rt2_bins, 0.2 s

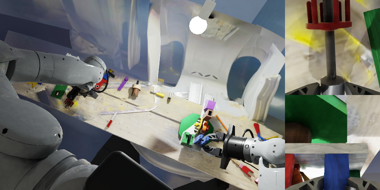R 312 -77 97, -20 68 -70, -96 -29 0, 22. L 207 452 20, -14 37 -92, -1 93 37, 21. Camera 78 26 972, 27 19 -94, 59 -81 0

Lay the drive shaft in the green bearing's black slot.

0 128 128 128 128 128 128 255 128 128 129 128 128 128 255
